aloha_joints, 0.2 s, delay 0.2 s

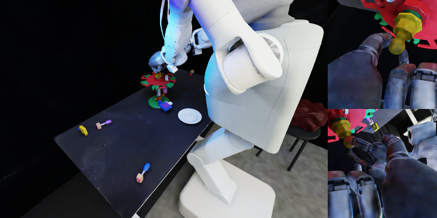R joints 148 -32 -67 120 -31 -35 1, 444 -40 304, 12 60 -79, -99 0 -15, 61, tips -54 -59 203, -53 -133 204, -26 -75 100, -5 -78 93, 13 -85 83. L joints 142 3 -63 106 17 -47 -18, 508 8 246, 31 -40 -86, 79 61 0, 22, tips -42 80 195, -43 112 196, -25 77 99, -4 79 94, 15 84 84. Camera -80 660 622, 51 -60 -62, -77 -64 0
[2.480, 0.049, -1.105, 1.855, 0.302, -0.824, -0.317, 0.23, -0.042, 0.080, 0.195, -0.043, 0.112, 0.196, -0.025, 0.077, 0.099, -0.004, 0.079, 0.094, 0.015, 0.084, 0.084, 2.588, -0.551, -1.172, 2.097, -0.535, -0.608, 0.009, 0.63, -0.054, -0.059, 0.203, -0.053, -0.133, 0.204, -0.026, -0.075, 0.100, -0.005, -0.078, 0.093, 0.013, -0.085, 0.083]

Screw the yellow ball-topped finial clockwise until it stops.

[2.458, -0.088, -1.161, 1.844, 0.039, -0.648, -0.144, 0.00, -0.042, 0.080, 0.195, -0.043, 0.112, 0.196, -0.025, 0.077, 0.099, -0.004, 0.079, 0.094, 0.015, 0.084, 0.084, 2.588, -0.551, -1.172, 2.097, -0.535, -0.608, 0.009, 0.66, -0.054, -0.060, 0.203, -0.052, -0.132, 0.204, -0.026, -0.076, 0.100, -0.005, -0.078, 0.093, 0.013, -0.085, 0.083]
